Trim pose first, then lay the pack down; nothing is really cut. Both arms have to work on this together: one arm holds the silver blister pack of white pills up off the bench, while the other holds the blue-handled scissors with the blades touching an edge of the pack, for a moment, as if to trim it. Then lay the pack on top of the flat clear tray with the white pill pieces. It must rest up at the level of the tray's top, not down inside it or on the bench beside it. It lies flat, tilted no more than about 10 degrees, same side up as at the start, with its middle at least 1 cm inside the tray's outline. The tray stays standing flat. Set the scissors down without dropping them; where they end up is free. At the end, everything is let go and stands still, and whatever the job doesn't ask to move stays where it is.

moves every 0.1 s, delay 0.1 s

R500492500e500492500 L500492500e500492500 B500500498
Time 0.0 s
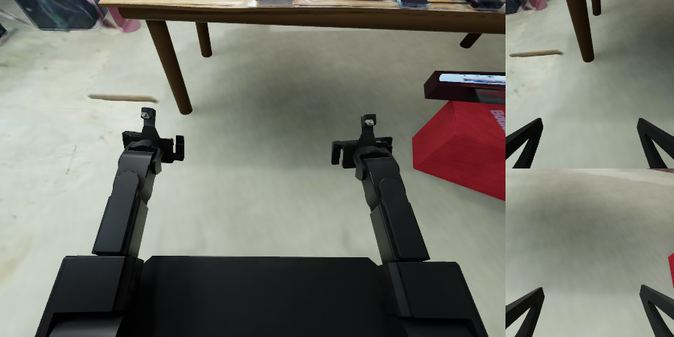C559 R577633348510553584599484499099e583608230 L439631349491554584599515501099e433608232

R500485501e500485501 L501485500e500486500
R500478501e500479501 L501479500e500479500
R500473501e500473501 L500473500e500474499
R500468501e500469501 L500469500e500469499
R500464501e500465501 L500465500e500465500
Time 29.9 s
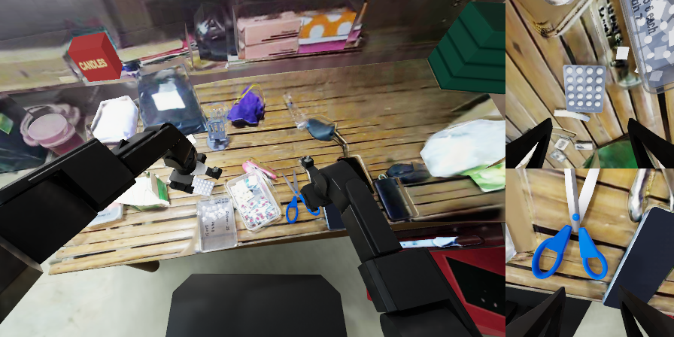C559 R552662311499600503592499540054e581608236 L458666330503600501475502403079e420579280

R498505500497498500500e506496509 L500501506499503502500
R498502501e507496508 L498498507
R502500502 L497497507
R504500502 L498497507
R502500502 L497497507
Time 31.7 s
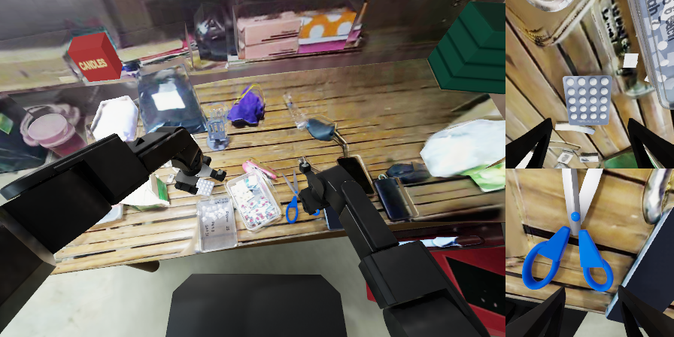C559 R551669311498600501591501541054e583607239 L460671332501600500472500404079e426578284

R503508499 L498506501
R502504500e506497504 L497504501
R502505499e506497504 L498503500
R503506500500498499500 L499503502
R503507499 L499505501
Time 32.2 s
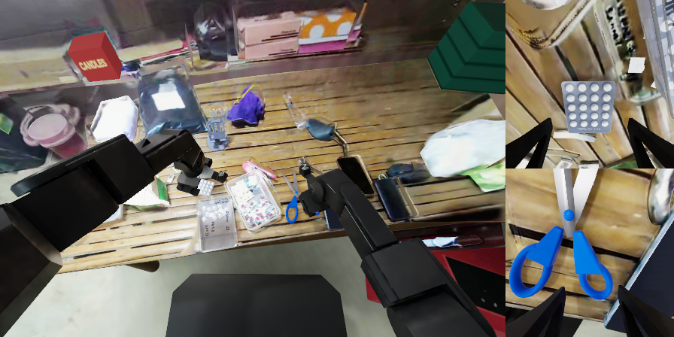C559 R553672311499600501591501542054e584606240 L460674332500600500473500404079e428578286

R501506498 L499504501500499500500
R501503499 L498502500
L498500500
L498500500
hold
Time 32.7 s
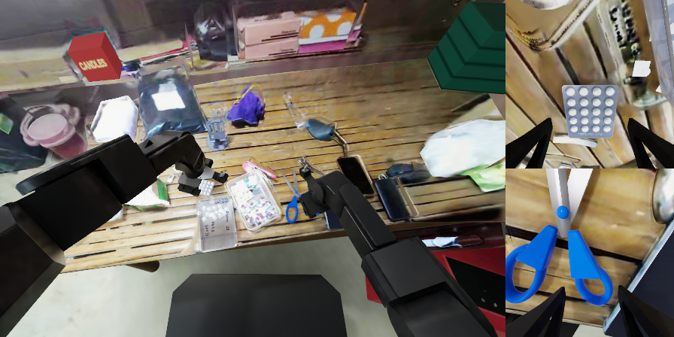C559 R553674311499600500591501542054e585606240 L460675332501600500473500404079e430578286

L498500500
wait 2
R499501500 L499501500
R499502500 L499502500
R499504499 L499504500
R499505499 L501505500
R499505499 L501504500
R499503500 L501502500
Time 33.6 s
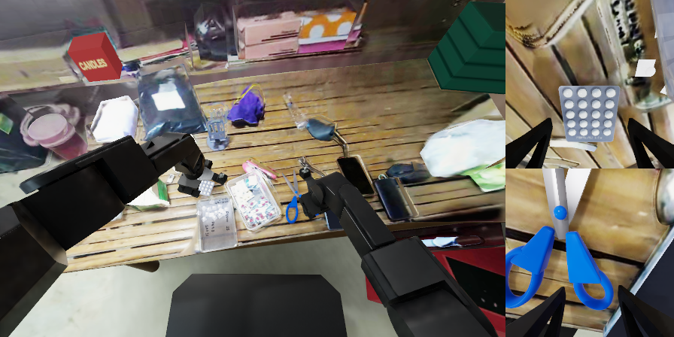C559 R553676311499600500591501542054e585606241 L460677332501600500474500404079e431579286

R498502500 L500502501
R500500500 L500500500
R500500500
L501500499
L502500498
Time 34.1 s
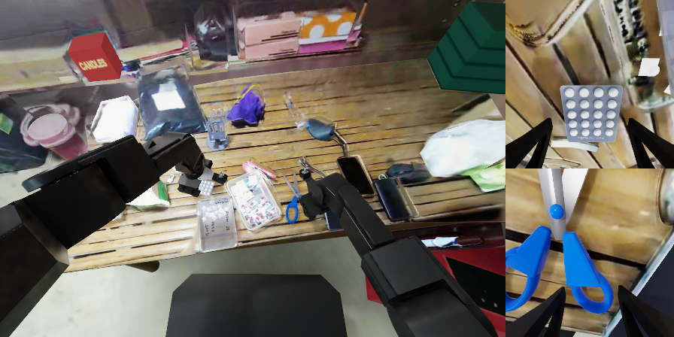C559 R553677311499600500591501542054e585606241 L460677333500600500473500404079e431578287

L502500498
L502501499
L502502498
L501503498
L501504498
L500500500
hold
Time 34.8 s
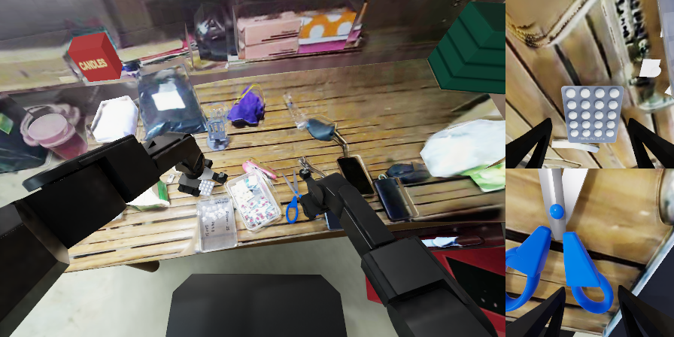C559 R553677311499600500590501543054e585606241 L460677333501600500474500404080e432578287

L500499500
hold
R500499500500500500460 L501499500500500499467
R500499500500500500460 L501499500500500499467
R499499499500500500460 L500499500500500500479
R499499499500500501465 L500499500500500500494
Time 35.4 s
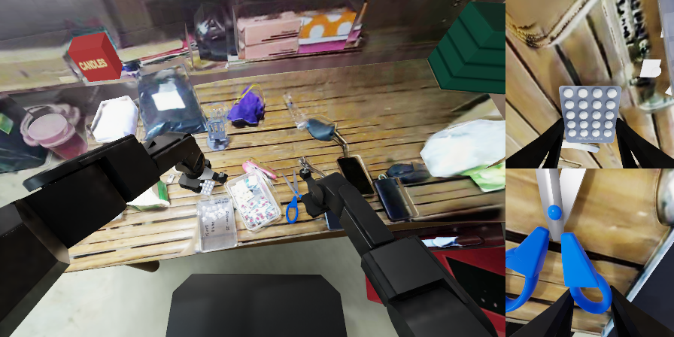C559 R554677311499600500590500543036e585606241 L460677333501600500474500404053e432578287

R499499499500500500465 L501499500500500500494
R500499499500500500465 L501499500500500500494
L501499500501500500504
hold
hold
hold
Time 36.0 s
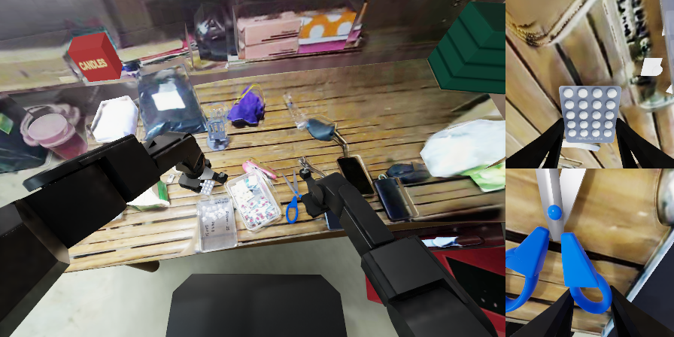C559 R554677311499600500590500543036e585606241 L460677333500600500473500404053e432578287

hold
hold
hold
hold
L498500499
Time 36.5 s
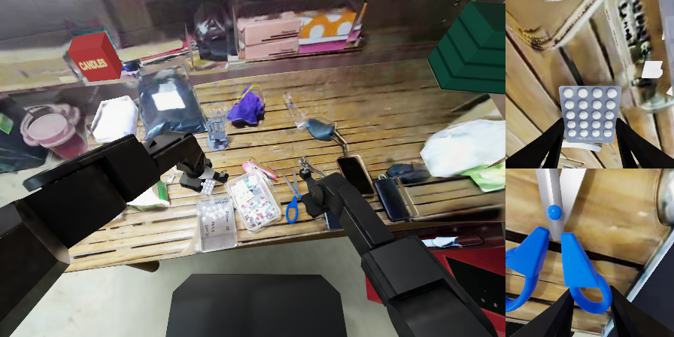C559 R554677311499600500590500543036e585606241 L461676334501600501473501404053e432578287

L498500499
L498500499
L498500499
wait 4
R500491501 L500492499
R500483501 L500485499
R497471501501501502490 L505471502499496496500
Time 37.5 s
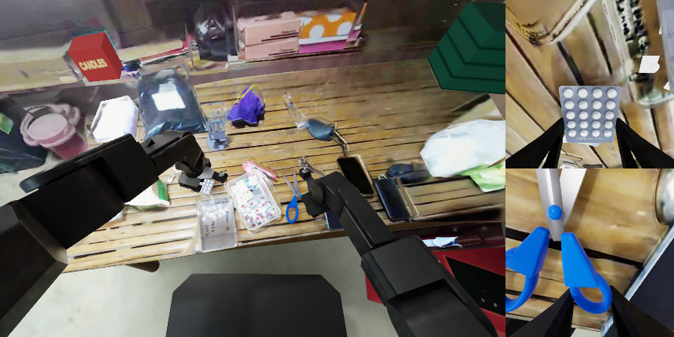C559 R553675311500600500590500543036e585606241 L459675333499600501473500404053e430578286

R498464498501501503490 L510462504498493495500
R497461497503501505490 L516456509499489493500
R495460498503501506490 L521455510498485490500
R491471496503501507490e510498492 L521467509497483489500
R488483495503501508490e510497494 L521479509496482490500
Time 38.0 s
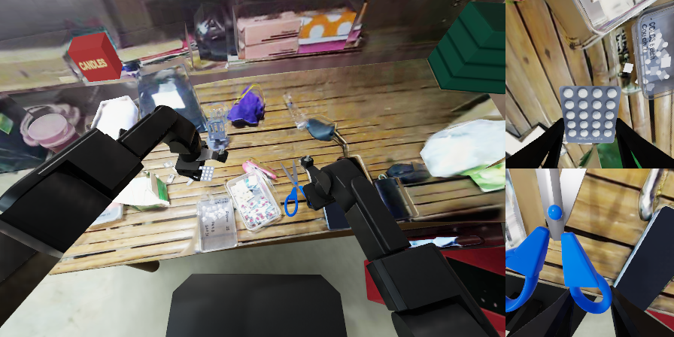C559 R549658310491600501590507542036e586607237 L463656335508600496492497400053e424580281

R490494490501500506490 L526487506495483490500
R485500488501500508490 L527492504494483490500e511507498
R481500488501500509490 L522494502494482490500e508506497
R481499489500500508490e504499493 L515495502494484493500
R480497491501501509490e505498495 L520494502493483491500
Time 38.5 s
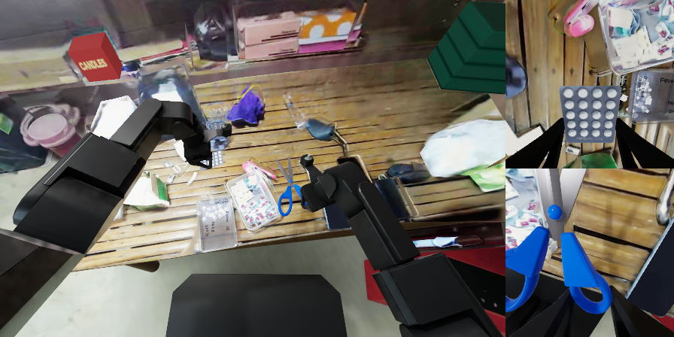C559 R543654308478597505589518541036e588606234 L471647340525597496523490403053e427584278

R482497491502499508490 L525493504494483491500
R487499490501500507490 L527491505495484490500
R486501488500500507490 L524491503495484491500
R483499489500500509490e504499493 L525488504495484490500
R481497490501501509490e504499494 L527485506496484489500e509507494
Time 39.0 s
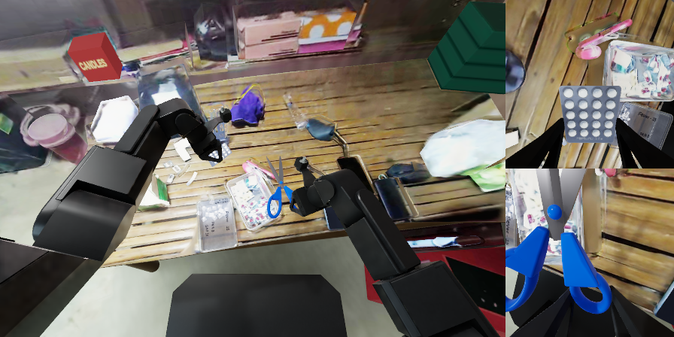C559 R534653305464593508586530541036e588607231 L478644342539592497550475417053e431590274

R483498490501499507490 L527485507496484490500e508506495
R485500488500500508490 L523487505497486493500
R485501488500500508490 L526488504496485491500
R483499488501500508490 L530487504496485489490
R481498490501501509490 L528485506497485490490e513508494
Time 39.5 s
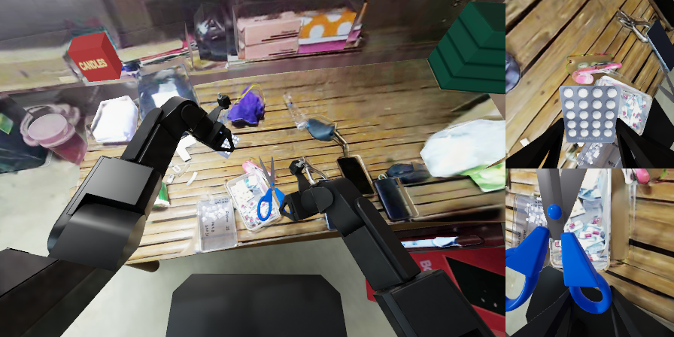C559 R526651302452587511581540542036e588607228 L487638346552585504569461439054e435594271

R479496490501501510490e497501492 L526484506497484490504e511506494
R480497491500501509490e497501492 L524485505497486492500
R483498490500500507490 L526487503496487491500
R488500491500500505490 L523489501498492492490
R486501493499500505490 L518489502499493494490
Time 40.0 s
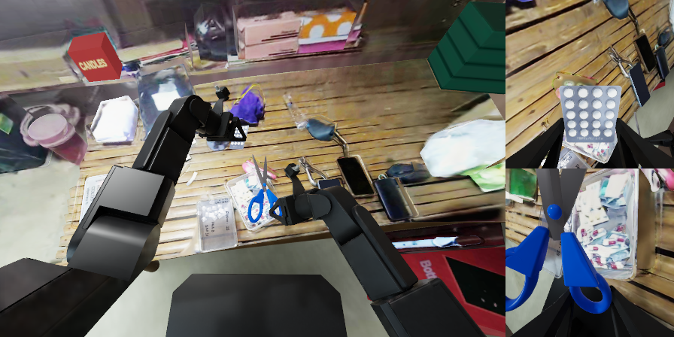C559 R519650300441579515576549542036e587608225 L495633350560578515577448462054e440598268

R486500497500500506490 L513490503498491495504e505502498
R486501498500500505490 L516490502499493494500e504501499
R489504497499500504490 L515491499499496496500
R492506496498500502490 L511496498498497498490
R492506497497500502490 L513495498499497497490
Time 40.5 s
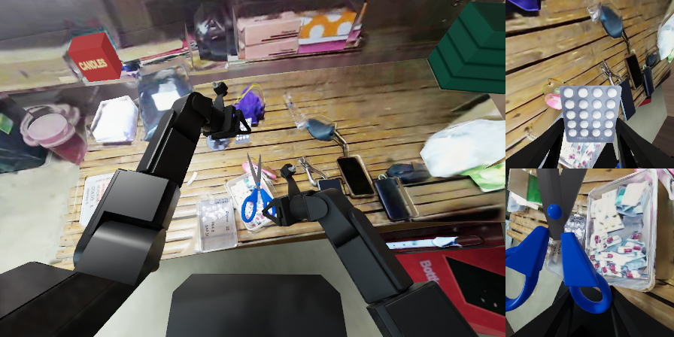C559 R514648300435574517572554544036e585608224 L497629352563575522578442475053e443599266

R491505499498500503490 L514493500499496496504
R490505500498500504490 L514492500499495495500e504501500
R492505499 L511494500499497497500e500499501
R495504500 L509497497500501500490
R496503500 L503499499
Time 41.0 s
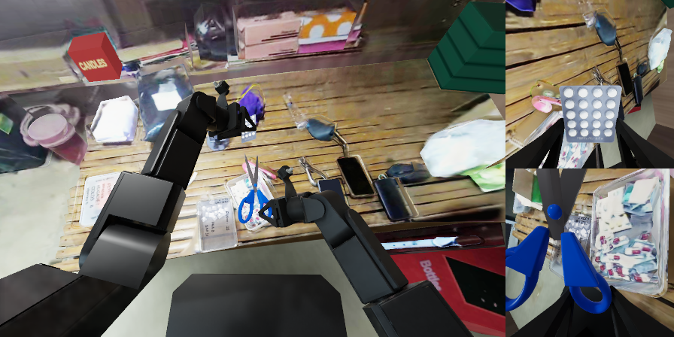C559 R512649299432572516570557543036e584609224 L501627352565572525576437482053e444599266

R497503500 L503499499500501500504
R497503500 L503500499
R497501501 L502500499
R498499501 L502500499500501500490
R498498502
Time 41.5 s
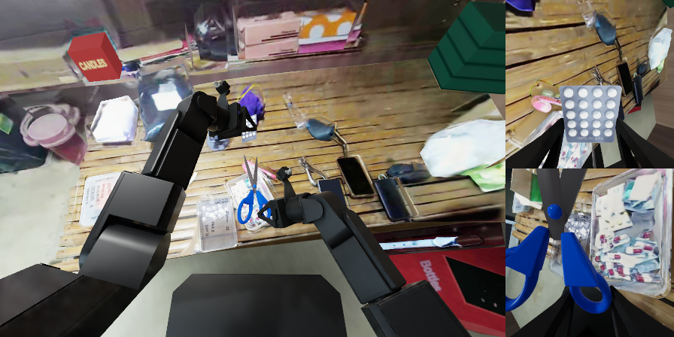C559 R511650299432572515570557542036e583609224 L502627352565572525576437482053e444599266

R499499501 L500500500500500500504
hold
hold
L500500500500500500490
R500498507
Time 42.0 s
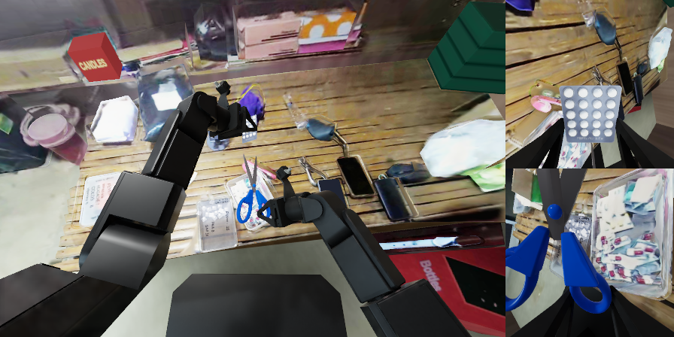C559 R511650299432572515570558542036e583609225 L502627352565572525576438482053e445599266

R500496513 L500500500500500500504
R500493524
R501493527
R502495524 L500500500500500500490
R503497518
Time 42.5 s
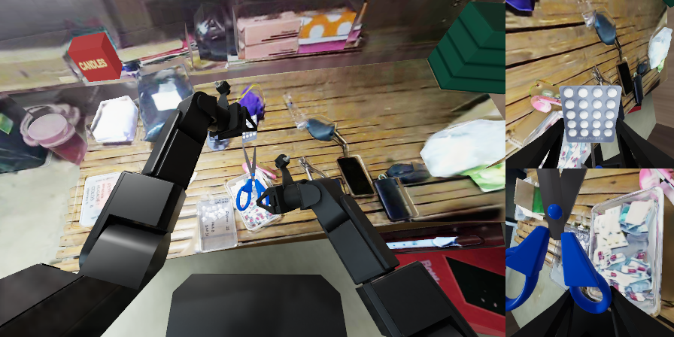C559 R510647308432571515570558543036e582608232 L502627352565572525576438482053e445599266

R503499514 L500500500500500500504
R503499513
R503498511
R503498509 L500499500500500500490
R504499509
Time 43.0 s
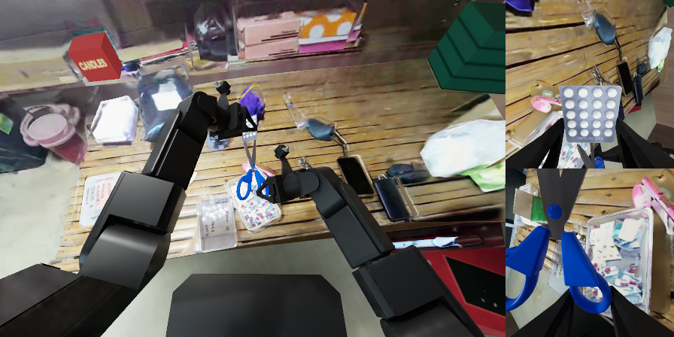C559 R510647313432572515570557543036e581608238 L502627352565572525576438481053e445599266

R504499510 L500499500500500500504
R504499508
R504499507
R505499507 L500500500500500500490
R505499507
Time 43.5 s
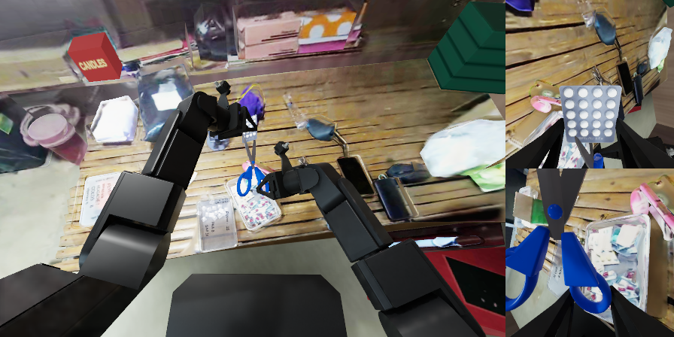C559 R510646316432571514569558543036e581607240 L502627352565572525576438481053e445599266

R505499506 L500500500500500500504
R505500504
R505500503
R505500503 L500499500500500500490
R505500503
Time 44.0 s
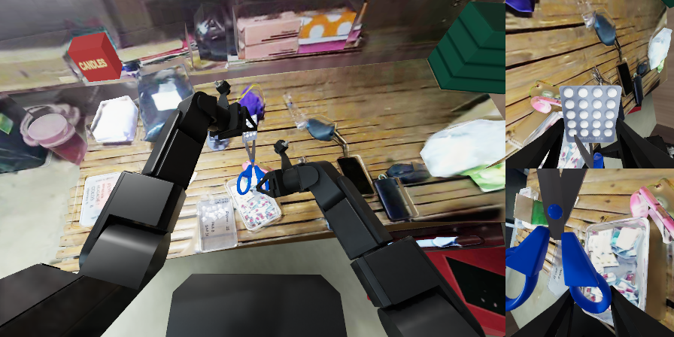C559 R510646317431571514569558544036e581607241 L502627352565572525576438481053e445599266

R505501502 L500499500500500500504
R505501502
R504501502
R503501501 L500500500500500500490
R503501501
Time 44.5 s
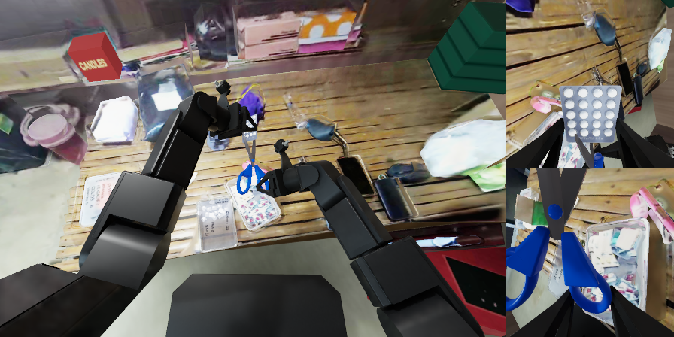C559 R510646317431571514569558543036e581607241 L502627352565572525576438481053e445599266

R503501501 L500499500500500500504
R503503492
R502504483 L500499501
R502505470 L500499501500500500490
R501509457 L499499503
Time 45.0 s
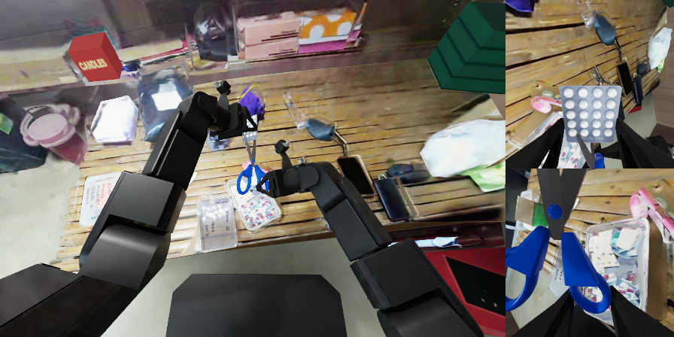C559 R510646316431571516569558542036e581608239 L502627352565572525576438481053e444599266

R500508461 L499498503500500500504e494495505
R501503465 L493499504e490494506
R503498467503498500490 L487499505
R514499473501497495490 L480501498498499504490
R524503480498496491490 L478504489497497508490
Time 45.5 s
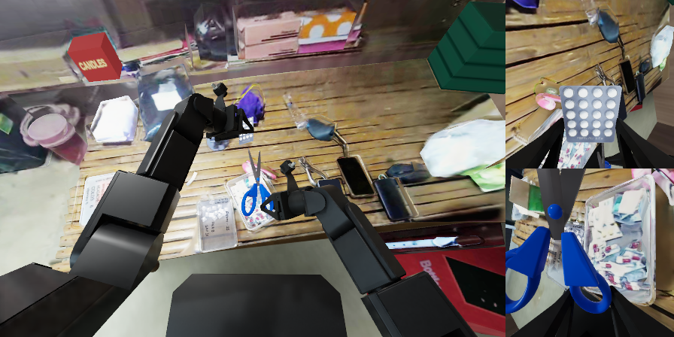C559 R514650302433573516571557540036e584608227 L498629351564573523577438483053e441599265

R524498498500497488490 L483507479497497511504
R521494505501497487490 L492512467496498512500e487505482
R510490507501496491490 L500511469496499510500e489504486
R510491508501495490490 L497509471497500511490
R514495506500495488490 L494508472497498512490
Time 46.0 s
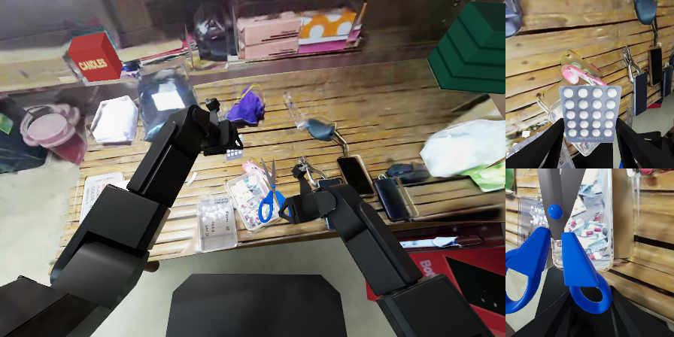C559 R527653301449585510582544537036e589607227 L490635340548586519588453493054e435600260

R510495503501495490490 L498508472497499509504
R511495504500495489490 L499511469496499509500e489500491
R512497503499495487490e514491520 L495511470496498511500e487498494
R509496505500495489490e515490521 L494509473497501511490
R514497505500494488490 L497511471496500510490
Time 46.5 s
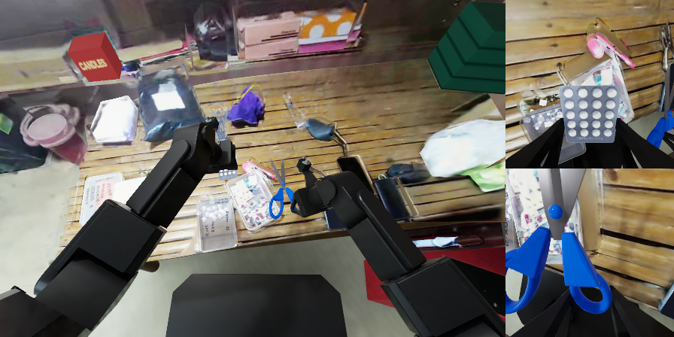C559 R537654305467594506588528537036e593604234 L486641327529595513596471501054e431601256

R515500503499495487490 L497513468495498511504
R511501502498495489490 L498511471496499509500e490496500
R513502502498496488490e512488521 L497512470496499509500e488494503
R517503503498496486490e514486524 L493511470495500512500
R516502502498494487490 L497507478497500510500
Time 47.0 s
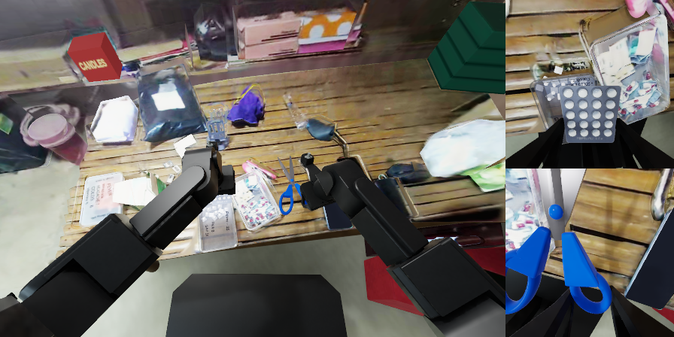C559 R546654308487599503592511539036e597601242 L482648311509600504599491509053e428601254

R511514501498496492490 L501513478498500505500
R506526498498496494490 L497521476499500504500e493498496
R505524495497497495490e502494511 L498519476498500503500e491496500
R501524495498497497490e502495511 L495517482498502502500
R499523498500495499490 L496515492
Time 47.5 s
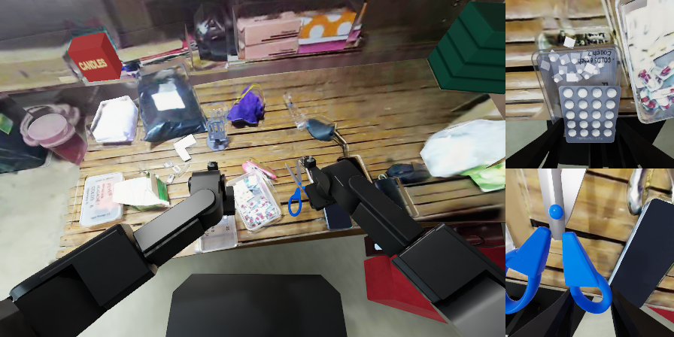C559 R552662311498600501592501539036e600598248 L480656301500600500600500510053e426600253

R503526495498497498490 L497518486
R500523492498497498490 L495518485e496499496
R495513494499497499490 L496511492e495496504
R490510495499496501490 L494508498
R488510496499496501490 L498506503
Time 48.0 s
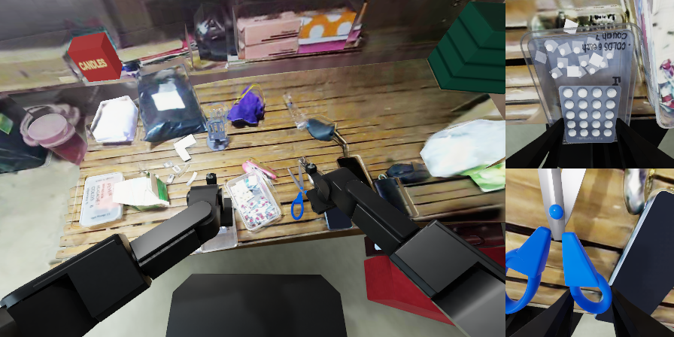C559 R556671311500600501592499540036e599597250 L478663296500600500600500509053e424600250

R490510495499497500490 L499506502
R489509495499496500490e497498507 L500506500500499500490
R489508495499496501490e498498507 L501506500e500498505
R492505496499496500490 L501505499499500500504e499497507
R494505495499497500490 L499505500
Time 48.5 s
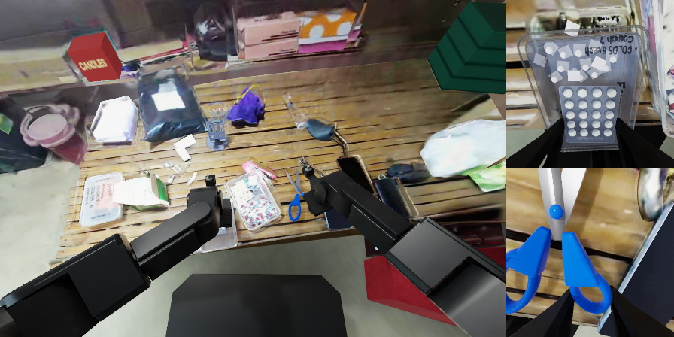C559 R555675311500600501592500540036e598597252 L478665295500600500600500510053e424600250

R492507495499497500490 L497504507
R491505495499496500490 L498502507501499501490
R489503495499496500490 L500500506
R489501496500496501490 L502498506501500499504
R489501495500496501490 L502498506
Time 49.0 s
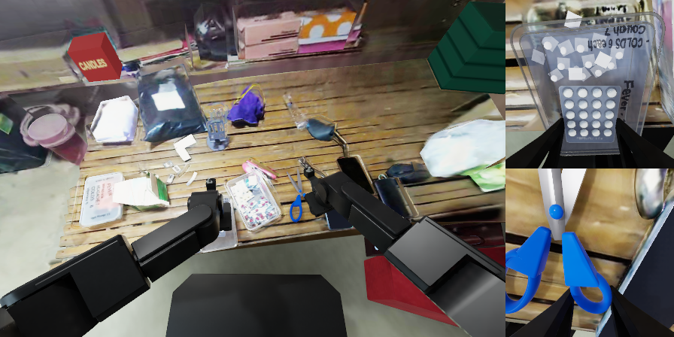C559 R556676311501600500592499540036e598597252 L477667295499600500600501509053e424600250

R489500495500496501490 L502498505
R489500495499497500490 L501498505500499500490
R491500496 L501498505
R492499497 L500498505501500500504
R496499498 L502499502
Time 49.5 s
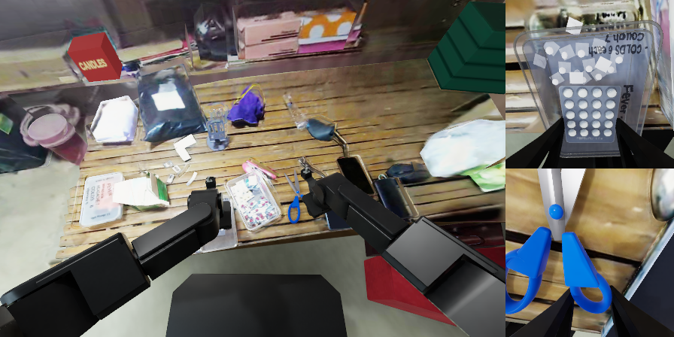C559 R554677311500600500591500541036e597597252 L477667296499600500600501509053e424600251

R498499498
R499499499 L501500499500500500490
hold
L501500499500500500504
hold
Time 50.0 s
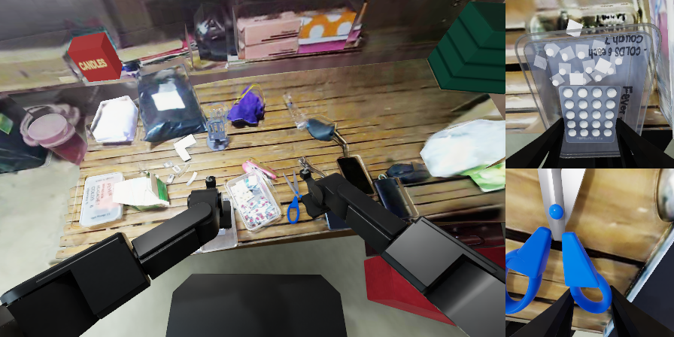C559 R554677310500600500591500542036e597598253 L477667296499600501600501509053e424600251

hold
L501500499500500500490
hold
L500500499500500500504
hold
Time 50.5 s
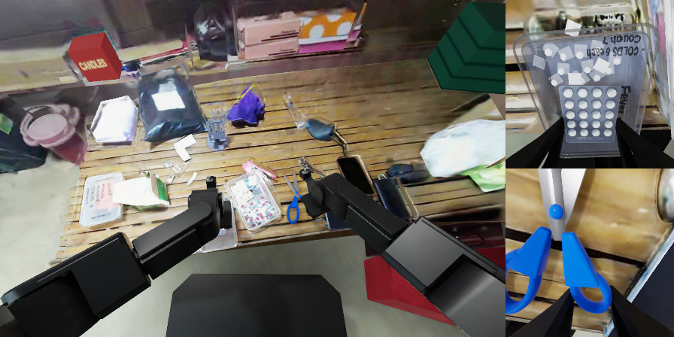C559 R554677310500600500591500542036e597598253 L477667296499600501600501509053e424600251

R500500499500500500514 L500500499500500500520
R500500500500500500514 L500499500500500500520
R500500500500500501513 L500499500500500500514
hold
hold
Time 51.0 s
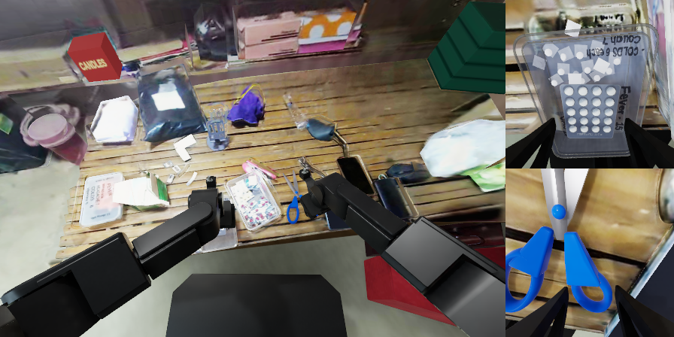C559 R553677310500600500590500543048e597598253 L477667296499600501600501509072e424600251

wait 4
R501497500 L500496500
R501494500 L500493500
R500481500 L501481500
R501469501 L501469502
R502461503 L501459506503502499500
